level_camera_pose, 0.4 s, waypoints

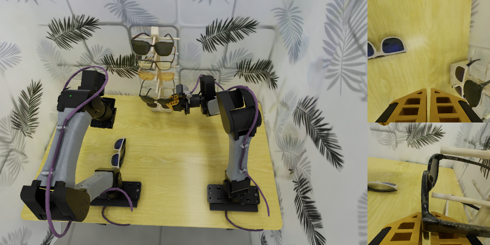R -67 734 540, -100 9 -3, -4 -13 99, 4. L -268 653 419, -2 92 39, 13 -39 91, 0. Camera 871, 0 86 52, 100 0 0
R483683385400509497496487599004 L433663355498592539513461591000

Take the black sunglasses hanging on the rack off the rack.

R483684375400509498496480598000 L437665360506594534521466592000
